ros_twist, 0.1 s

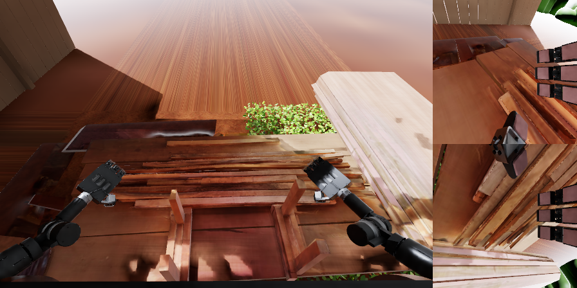R 649 -498 131, 29 51 -81, 91 -40 8, 70, tips -29 90 162, -16 162 187, -20 187 165, -19 205 135. L 633 500 126, 25 -48 -84, -92 -39 -5, 69, tips -27 -96 159, -15 -169 179, -23 -191 154, -22 -209 125. Base. Camera 110 -1 989, 69 -1 -73, 0 -100 0

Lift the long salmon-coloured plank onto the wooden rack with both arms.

right_twist: {linear: {x: 0.000, y: 0.000, z: 0.000}, angular: {x: 0.00, y: 0.00, z: 0.00}}
right_gripper: {position: 0.070}
right_thumb: {thumb_x: 0.000, thumb_y: 0.000, thumb_z: 0.000}
right_index: {index_x: 0.000, index_y: 0.000, index_z: 0.000}
right_middle: {middle_x: 0.000, middle_y: 0.000, middle_z: 0.000}
right_ring: {ring_x: 0.000, ring_y: 0.000, ring_z: 0.000}
left_twist: {linear: {x: 0.000, y: 0.000, z: 0.000}, angular: {x: 0.00, y: 0.00, z: 0.00}}
left_gripper: {position: 0.069}
left_thumb: {thumb_x: 0.000, thumb_y: 0.000, thumb_z: 0.000}
left_index: {index_x: 0.000, index_y: 0.000, index_z: 0.000}
left_middle: {middle_x: 0.000, middle_y: 0.000, middle_z: 0.000}
left_ring: {ring_x: 0.000, ring_y: 0.000, ring_z: 0.000}
cmd_vel: {linear: {x: 0.041, y: 0.023}, angular: {z: -0.01}}
